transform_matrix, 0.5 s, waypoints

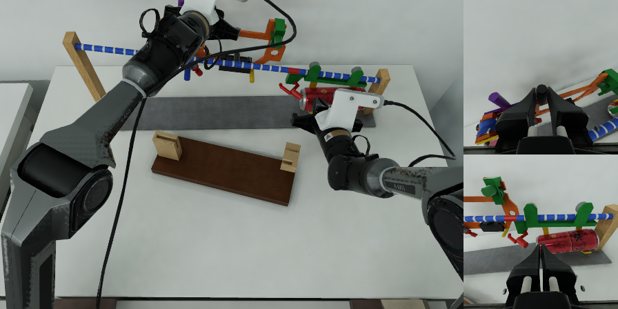R 462 -178 113, 93 7 -35, 1 -98 -19, 0. L 592 49 240, 86 -17 -47, -28 -94 -18, 18. Camera -4 -7 705, 50 2 -87, 1 -100 -1
right matrix: 0.359 0.007 0.933 0.462 -0.174 -0.982 0.074 -0.178 0.917 -0.189 -0.352 0.113; gripper: 0.000
left matrix: 0.416 -0.282 0.865 0.592 -0.289 -0.942 -0.168 0.049 0.862 -0.180 -0.473 0.240; gripper: 0.018

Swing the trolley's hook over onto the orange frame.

right matrix: 0.352 0.016 0.936 0.464 -0.162 -0.984 0.077 -0.169 0.922 -0.178 -0.344 0.114
left matrix: 0.417 -0.282 0.864 0.592 -0.287 -0.943 -0.169 0.049 0.862 -0.177 -0.474 0.240; gripper: 0.000
